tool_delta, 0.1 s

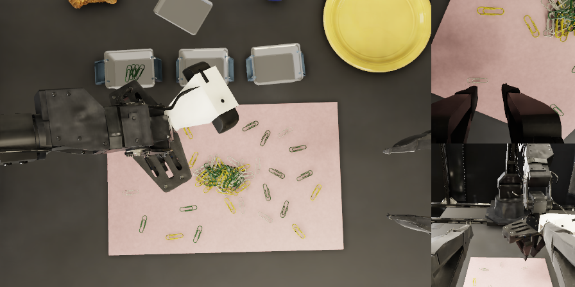R 179 539 -5, -100 -8 -2, -2 -2 100, 62. L -101 776 53, -1 100 -1, 51 0 -86, 20. Camera 862, -2 100 7, 100 2 0

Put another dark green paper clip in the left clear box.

R500500500 L495534512501499514501
